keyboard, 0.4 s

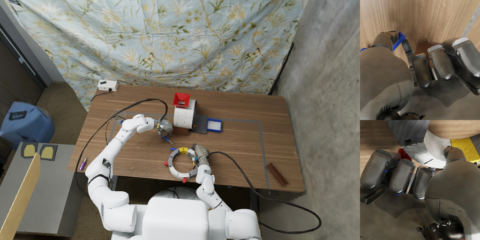R 81 1294 584, -43 86 26, -51 1 -86, 21, tips -34 -156 233, -32 -188 233, -9 -152 134, 12 -153 130, 32 -157 124. L -83 1267 675, -19 98 -3, 67 15 73, 10, tips -49 158 224, -50 178 225, -23 155 127, -2 156 126, 18 164 119. Camera 1329, 1 84 54, 100 -1 0

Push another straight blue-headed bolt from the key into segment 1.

R> x21 L> d39 f8 w2 k3 e2 j2 x10
